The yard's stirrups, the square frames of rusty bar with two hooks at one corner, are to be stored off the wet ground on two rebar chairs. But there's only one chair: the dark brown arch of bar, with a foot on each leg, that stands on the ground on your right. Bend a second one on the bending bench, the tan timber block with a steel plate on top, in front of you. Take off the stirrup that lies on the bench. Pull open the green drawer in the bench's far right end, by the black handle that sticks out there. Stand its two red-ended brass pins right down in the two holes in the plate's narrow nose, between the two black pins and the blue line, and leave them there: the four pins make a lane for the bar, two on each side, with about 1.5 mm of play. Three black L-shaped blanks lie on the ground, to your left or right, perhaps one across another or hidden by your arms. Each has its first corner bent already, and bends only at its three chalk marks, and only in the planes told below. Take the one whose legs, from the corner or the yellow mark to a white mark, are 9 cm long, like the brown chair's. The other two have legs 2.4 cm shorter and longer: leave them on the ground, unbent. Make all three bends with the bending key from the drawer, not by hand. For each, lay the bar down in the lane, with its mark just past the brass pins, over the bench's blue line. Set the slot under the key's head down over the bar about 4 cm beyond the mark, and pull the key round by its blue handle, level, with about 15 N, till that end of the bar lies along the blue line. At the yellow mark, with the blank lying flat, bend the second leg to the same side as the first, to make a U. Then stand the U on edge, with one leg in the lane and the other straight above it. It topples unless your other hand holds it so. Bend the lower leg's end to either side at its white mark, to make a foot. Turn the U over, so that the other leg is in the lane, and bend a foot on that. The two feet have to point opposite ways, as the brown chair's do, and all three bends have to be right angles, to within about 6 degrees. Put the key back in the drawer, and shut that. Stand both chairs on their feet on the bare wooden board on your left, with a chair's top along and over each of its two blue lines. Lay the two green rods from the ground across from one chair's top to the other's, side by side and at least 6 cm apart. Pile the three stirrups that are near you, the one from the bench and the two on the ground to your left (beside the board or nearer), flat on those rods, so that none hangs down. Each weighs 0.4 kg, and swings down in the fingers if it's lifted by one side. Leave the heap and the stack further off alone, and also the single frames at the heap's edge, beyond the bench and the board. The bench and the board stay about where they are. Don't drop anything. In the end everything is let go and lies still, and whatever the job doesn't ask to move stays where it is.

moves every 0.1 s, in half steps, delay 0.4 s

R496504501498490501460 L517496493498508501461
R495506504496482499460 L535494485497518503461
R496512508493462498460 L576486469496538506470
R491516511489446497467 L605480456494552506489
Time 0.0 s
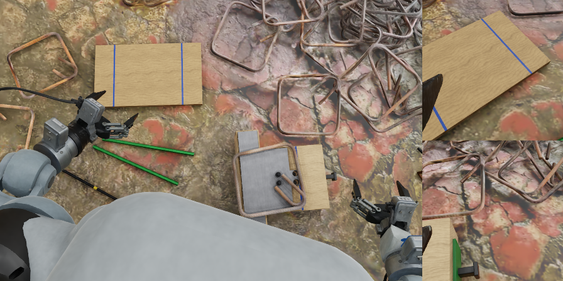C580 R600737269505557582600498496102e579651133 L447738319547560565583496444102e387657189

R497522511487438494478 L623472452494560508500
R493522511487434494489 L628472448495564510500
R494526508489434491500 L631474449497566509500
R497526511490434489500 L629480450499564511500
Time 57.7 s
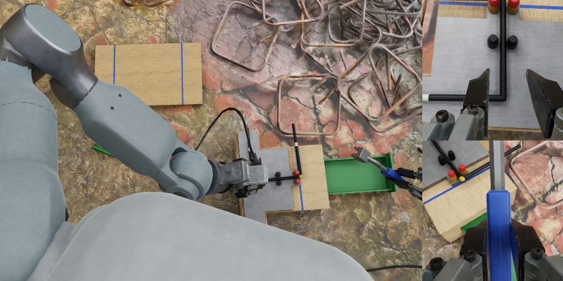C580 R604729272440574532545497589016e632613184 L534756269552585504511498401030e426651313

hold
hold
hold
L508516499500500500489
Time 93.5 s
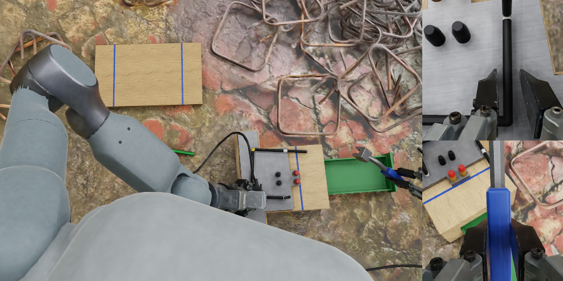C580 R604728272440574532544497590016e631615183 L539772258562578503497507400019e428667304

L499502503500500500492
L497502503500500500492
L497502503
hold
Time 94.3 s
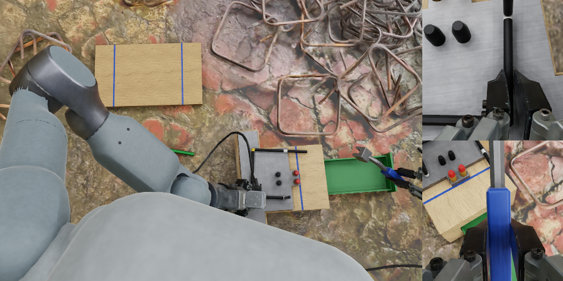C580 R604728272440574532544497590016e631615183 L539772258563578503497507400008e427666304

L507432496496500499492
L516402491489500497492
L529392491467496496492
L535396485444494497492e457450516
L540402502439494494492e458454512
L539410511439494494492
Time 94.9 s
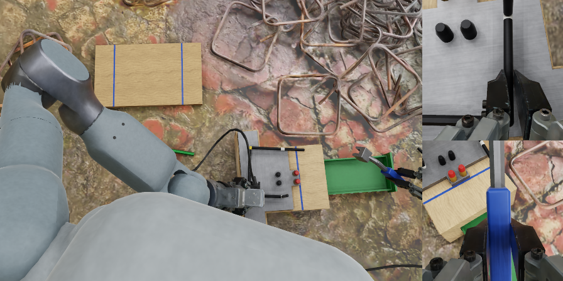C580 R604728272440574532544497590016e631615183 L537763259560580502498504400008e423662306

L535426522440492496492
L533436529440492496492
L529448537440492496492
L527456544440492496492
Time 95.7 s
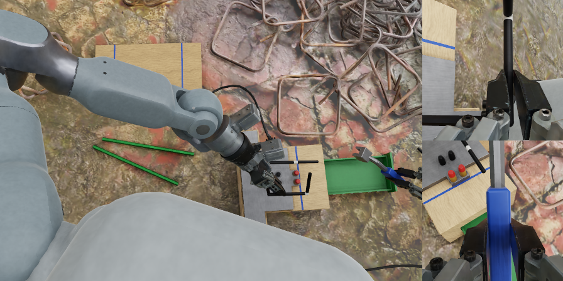C580 R604728272440574532544497590016e631615183 L546733261564551443504423436008e418651310

L515508539453494498492e570530501
L513512534462494500492e568520503
L507510521477498499492
L507506515485498500492
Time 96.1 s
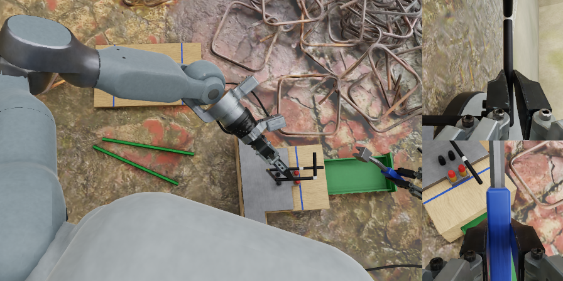C580 R604728272440574532544497590016e631615183 L550729270567520429503403475008e426656310

L505500503494498500492
L507494496e512494505
L506492492e513492506
L503490491
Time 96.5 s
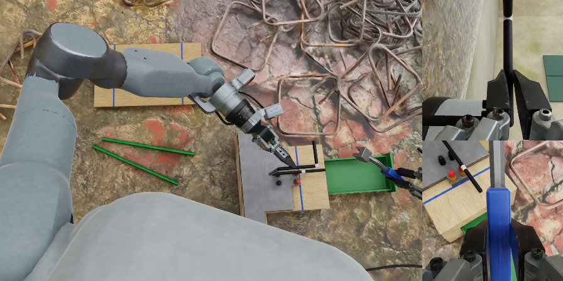C580 R604728272440574532544497590016e631615183 L551731276569507428504400494008e436660310

L506490492
L506490494
L504494494
L503496495
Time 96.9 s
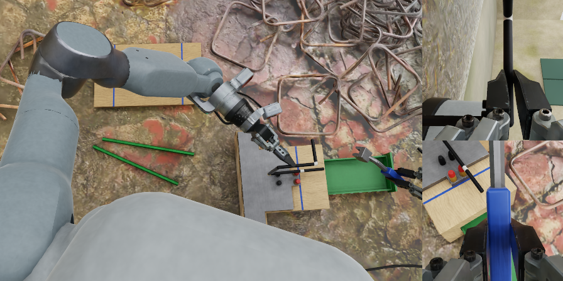C580 R604728272440574532544497590016e631615183 L551732276570507429505400495008e437660310

L501496497
hold
hold
hold
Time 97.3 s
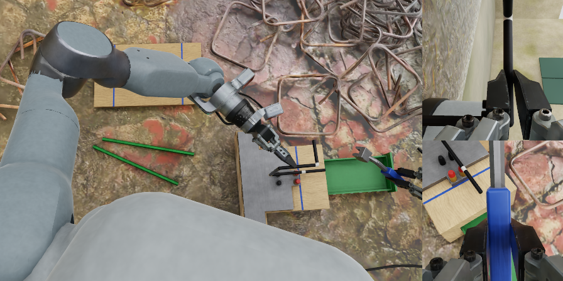C580 R604728272440574532544497590016e631615183 L551731276570506429504400495008e437660311

hold
L505504503493502498492
L509510503487504498492
L504528501492504501492
L499538503e537512492
L497536503e530508495
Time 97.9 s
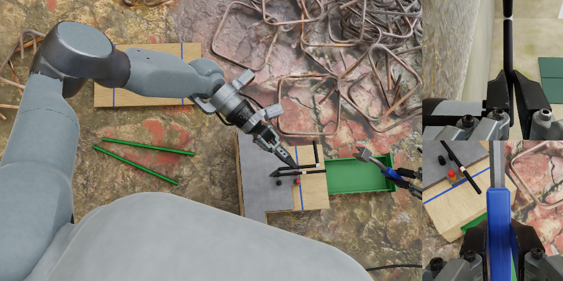C580 R604728272440574532544497590016e631615183 L552729276569503428502400498008e439661310

L496534501
L497526503
L496522499
L498514501
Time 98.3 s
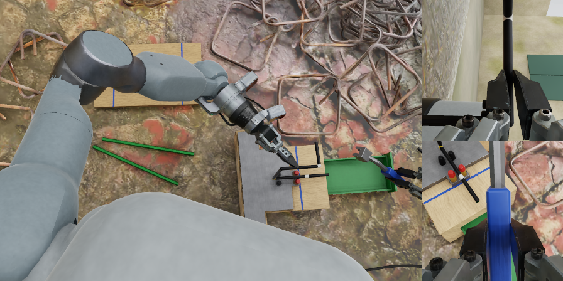C580 R604728272440574532544497590016e631615183 L553734276568500427501400502008e446664308

L498510501
L498506501
L498506501
L498506501
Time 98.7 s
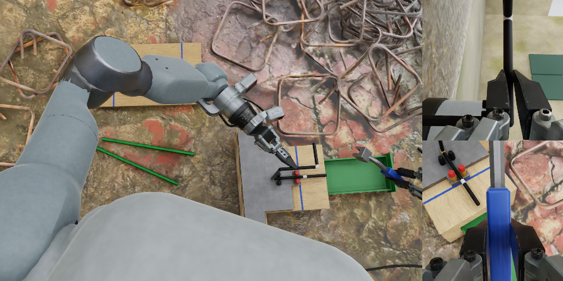C580 R604728272440574532544497590016e631615183 L553738276568500427502400502008e449666307

L498506501
hold
hold
hold
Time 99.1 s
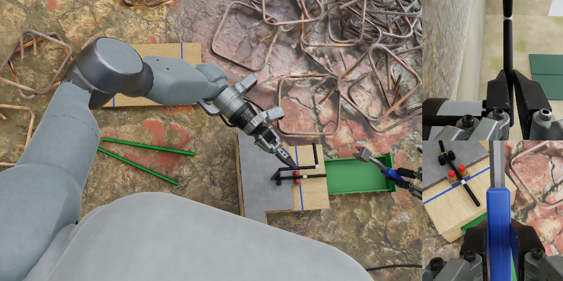C580 R604728272440574532544497590016e631615183 L553738276568500427502400502008e449666307

R510510497498494494490 L498502501498500501514
R518520496496488489490 L498502501498500501506
R537538497496478474490
R553550494494468462490 L501500496
R543560503493464458490 L501498496
R527564512493462458490
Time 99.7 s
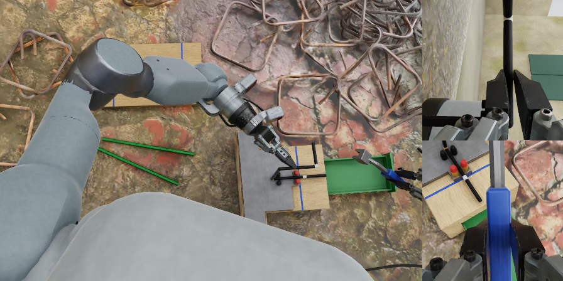C580 R605730271441576529542497591016e632615184 L553738276568500427502400502012e449666307

R491570524493462460490 L501500496509500501500
R469574529492462461490 L501502496520500502500
R442566527493468471490 L503494497534500500500e465444536
R435562519495478478490e494548567 L504492492544500500500e457430541
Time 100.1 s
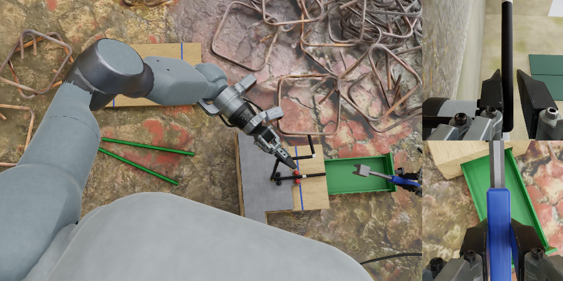C580 R614743270463592511515494599016e633618194 L553738276568500427502400502015e448665307

R435552506496488489490e493544544 L500490487549502501500
R432538505 L500486485546502500500
R455524504 L502484487548504499500
R471516501 L503484489549502501500
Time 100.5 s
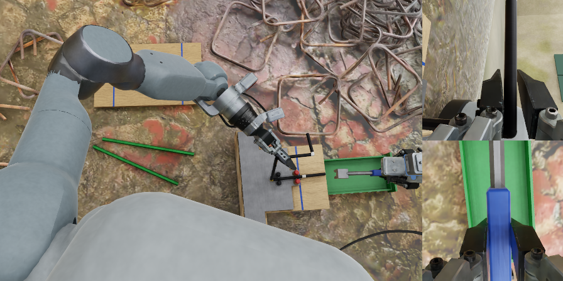C580 R607756276485599502492497600016e633624208 L553741276568519430505403478014e443658312

R487508500 L505484488549502501500
R494504500 L501486485548504499500
L502486487548504499500e477472505
L500490487549502501500e482480504
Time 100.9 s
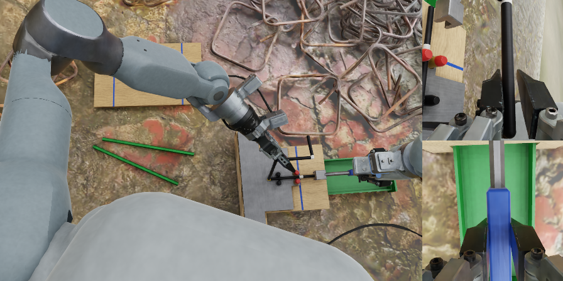C580 R597762277486599501491498600016e632629213 L553742275567545441507417444014e435646317

L502486487549500501500
L503486484546502500500
L501490483540502500500
L501492485536502501500
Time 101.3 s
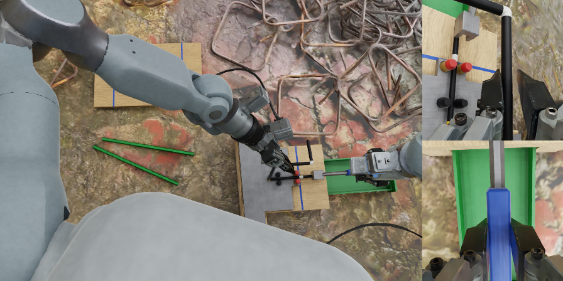C580 R597762277485599501490498600016e632630214 L553742274566563458508439421014e431640319

L501494489523502501500
L501494489513502500500
L498498501506500500500
hold
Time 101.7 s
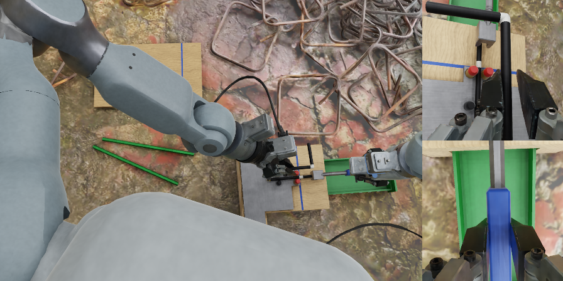C580 R596762277485599500490498600016e632630214 L553742273565574481509469405014e432638320

L501498502502500499485
L501498502502500499485
L501498502500500500492
L503498501500500500492
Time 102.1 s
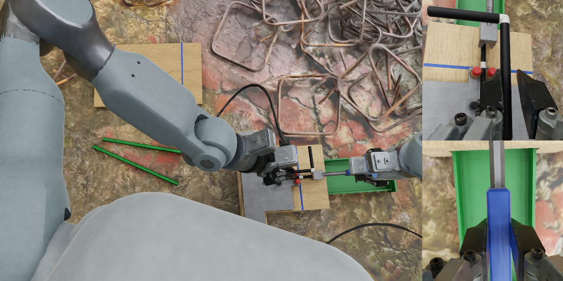C580 R596762277485599500490498600016e632630214 L553741271565575487508477403014e435638320

L503498501500500500492
hold
Le495506497
Le495506497
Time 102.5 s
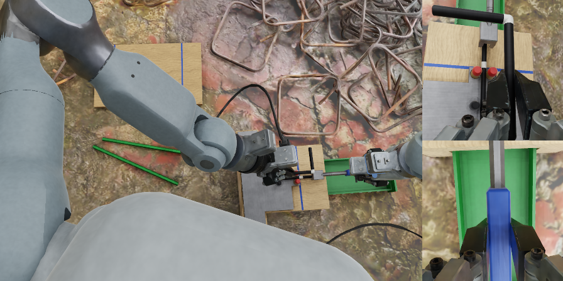C580 R596762277485599500490498600016e632630214 L553741271564575487508477403008e435638320

hold
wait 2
R506504500501500496490
R513506500499500490490
R508512499500498494490
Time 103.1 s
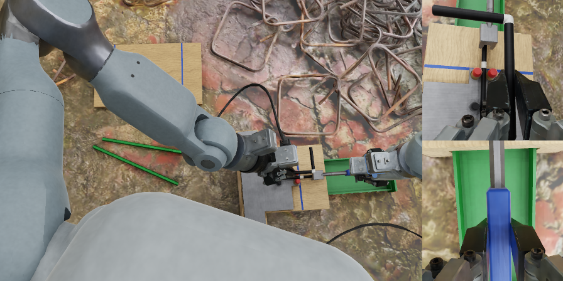C580 R596762277485599500490498600016e632630214 L553741271564575487508477403008e434638320

R500514500
R501516497
R501516497
R500510500
R502506499
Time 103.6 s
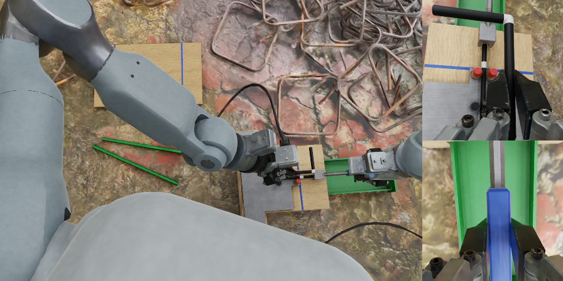C580 R598765277489599501490498599016e632631215 L553741271564575488508477403008e434638320

hold
hold
hold
hold
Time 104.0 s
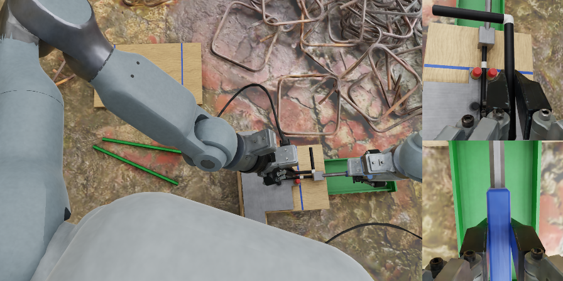C580 R598767277489599501490498599016e632632216 L553741271564575487508477403008e434638320

R503502495499504498490
R501502489499508498490
R501504477497510499490
R502504466496510499490
R500508454494514500490
R500510441492518501490
R494510430492526501490
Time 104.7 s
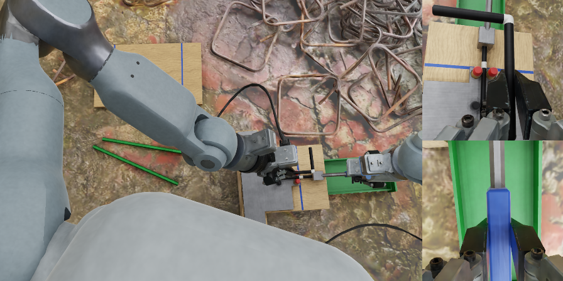C580 R598767276490599501493498600016e632632215 L553741271564576487508477403008e434638320

R488508418490536501490
R480508412490538503490
R474508414490538503490
R468508414490538503490
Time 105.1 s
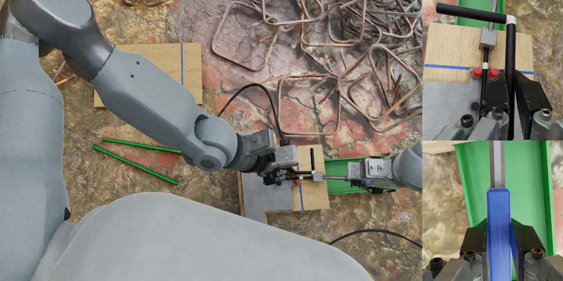C580 R598767271490599503507498600016e632631210 L553741271564575487508477403009e434638320

R462506415490538503490
R454506416491538505490
R449506420489536506490
R443504422489536506490
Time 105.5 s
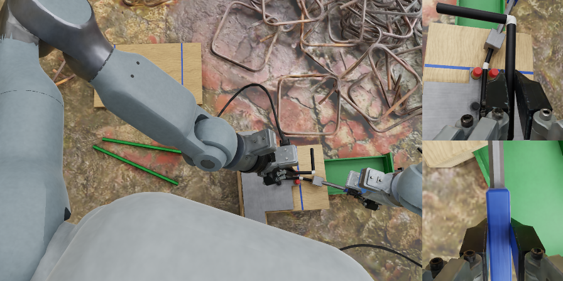C580 R596767262491599505534498594016e633630202 L553741271564575487508477403009e434638320

R438502425492536507490
R431502430492536509490
R428500433490536509490
R423498438492534509490
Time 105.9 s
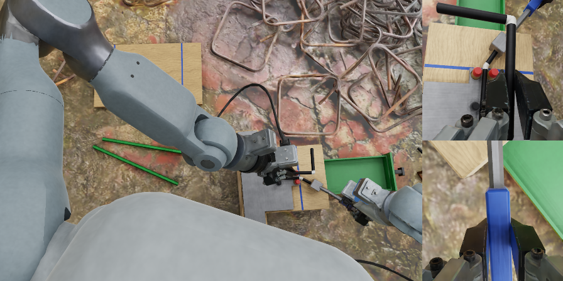C580 R592767253493600507559498581016e632629196 L553741271564575487508477403009e434638320

R418498442492534509490
R414496448492536509490
R412496455492534509490
R412494463495534510490
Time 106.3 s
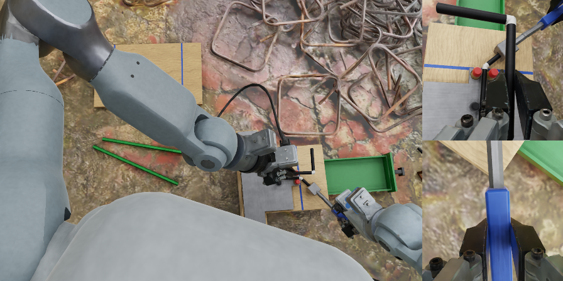C580 R586767246495600509578498562016e632630193 L553741271564575487508477403009e434638320

R410494468497534509490
R409492477497534511490
R407492484497534511490
R409490491499532511490
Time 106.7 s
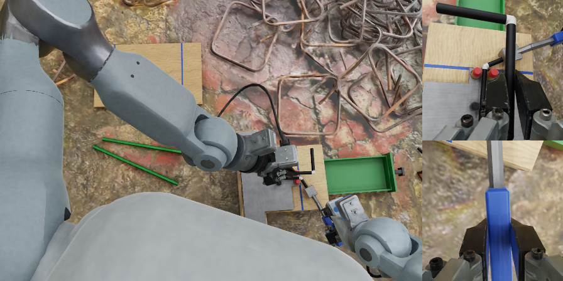C580 R578767240498600509592498539016e631634192 L553741271564575487508477403009e434638320

R413490498501530510490
R421490502501524510490
R427488507501518510490
R438488509502512512490
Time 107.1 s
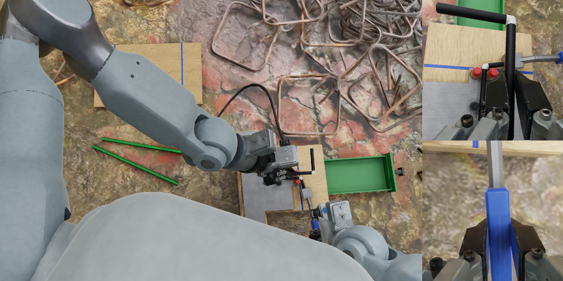C580 R569767237501600509599498514016e629639193 L553741271564575487508477403009e434638320

R444488510504508511490
R451488510504502511490
R453488511503500510490
R455488510501498510490
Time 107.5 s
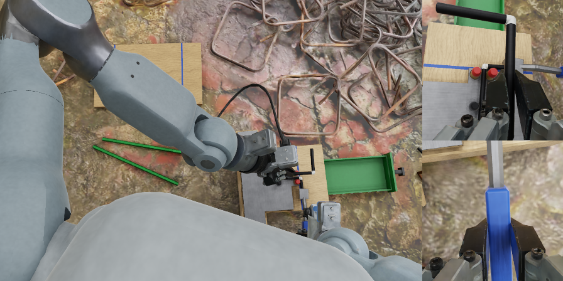C580 R563768237503600508600498499016e628644194 L553741271564575487508477403009e434638320

R455488510502498512490
R457488510504498511490
R457488510504498511490
R459488509503500510490
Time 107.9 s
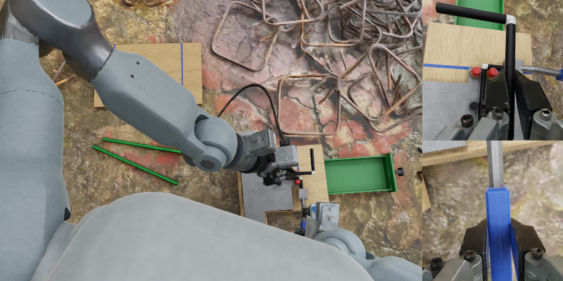C580 R562768237503600509600497497016e628645194 L553741271564575487508477403009e434638320

R459488509501500510490
R459488511501498510490
R470490510503494510490
R480492511502492508490
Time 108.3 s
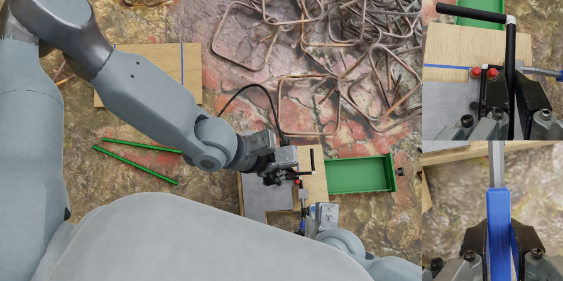C580 R562768237503600509600498497016e628645194 L553741271564575487508477403009e434638320

R491492511502492506490
R501494510503490503490
R509496510503490501490
R516496510502492499490 L497502499
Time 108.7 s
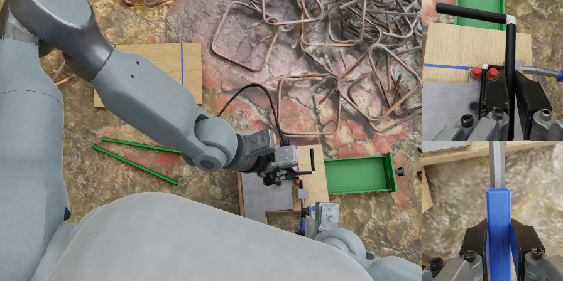C580 R562767237502600509600498498016e628645194 L553741271564575487508477403009e434638320

R514498506502494499490 L497504499
R514498504 L497504499
R509482503 L497504499
R508466504 L497502499
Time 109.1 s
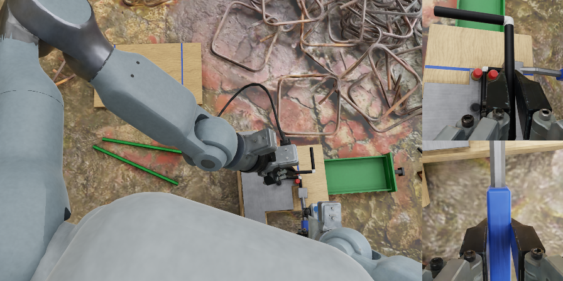C580 R564767238500600510600499506016e628643193 L553740272565575488508477403008e434638320

R520454508501488497490 L497502497
R530452514502478499490
R557466520502458499490
R578480521502442499490
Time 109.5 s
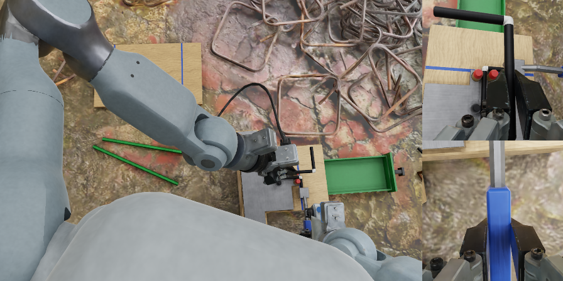C580 R565765237500600509600499507016e629639192 L553741272565575488508477403008e434638320

R597490521501440497490
R597492519499440498490
R593494529499440498490
R592496538501442497490
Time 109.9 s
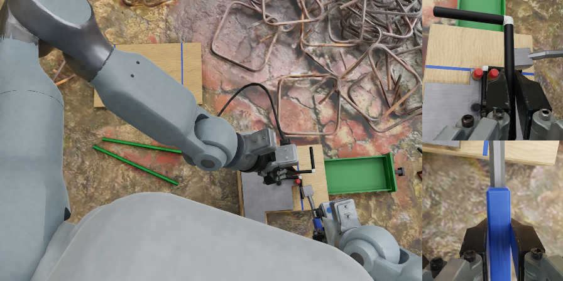C580 R574758240497599510593499537016e631629188 L553741272565575488508477403008e434638320

R585502555501440497490
R581508562501440497490
R573514582502440499490
R572516588499440498490
